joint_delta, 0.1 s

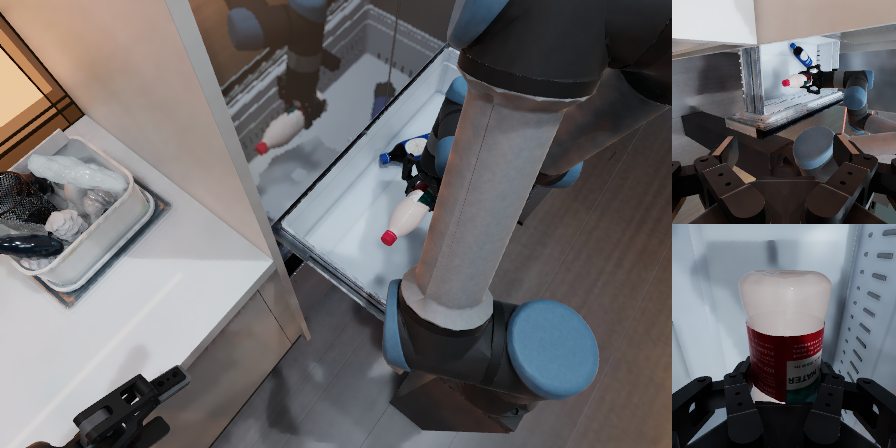R joints -244 -63 136 -151 -84 25, 296 -498 202, 0 24 -97, -100 -1 0, 50. L joints -203 -115 136 -134 -136 -30, 301 74 580, -4 -76 -65, -3 -65 76, 85. Camera 146 -20 1057, 28 -33 -90, -78 -62 -2

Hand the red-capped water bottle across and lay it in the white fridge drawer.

R474588441449482478460 L500500500500500500501
